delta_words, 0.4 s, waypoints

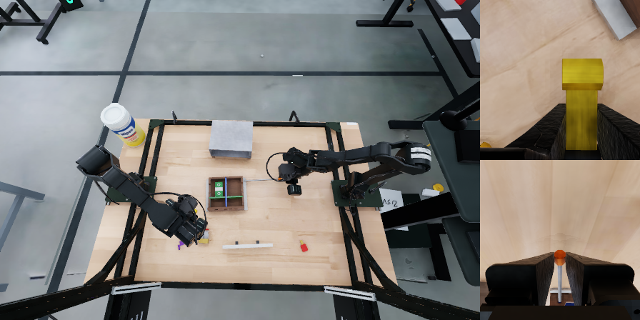R 188 890 298, -50 87 -2, 5 1 -100, 12. L -206 870 127, 14 97 22, 86 -1 -51, 16. Camera 920, 0 92 40, 100 0 0

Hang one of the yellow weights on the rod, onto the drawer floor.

R right 0 tipaway 0 close 12 L right 40 up 30 away 31 tipnear 3 ccw 6 tipleft 2 close 16
